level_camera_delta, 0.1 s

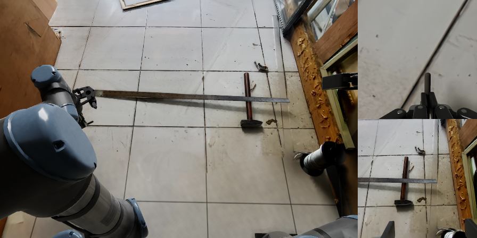R 387 457 329, 2 87 49, 100 -1 -1, 88. L -390 842 421, 0 100 0, 49 0 -87, 7. Camera 892, -1 89 47, 100 1 0

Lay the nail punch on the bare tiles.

L609501509500549500493
